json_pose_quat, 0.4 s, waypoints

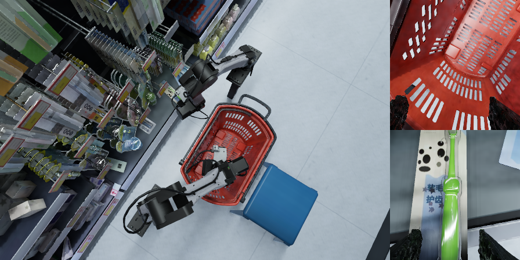R 204 -148 209, 59 -13 -80, -20 -98 1, 50. L -134 93 433, 20 -11 -97, -87 -48 -13, 70. Camera -89 173 1488, 11 -16 -98, -84 -55 0
{"right": {"position": [0.204, -0.148, 0.209], "rotation": [0.039, 0.943, -0.093, 0.317], "gripper": 0.050}, "left": {"position": [-0.134, 0.093, 0.433], "rotation": [0.005, -0.853, 0.510, -0.115], "gripper": 0.070}}

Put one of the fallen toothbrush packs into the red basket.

{"right": {"position": [0.207, -0.146, 0.204], "rotation": [0.036, 0.941, -0.093, 0.324]}, "left": {"rotation": [0.005, -0.853, 0.509, -0.115]}}
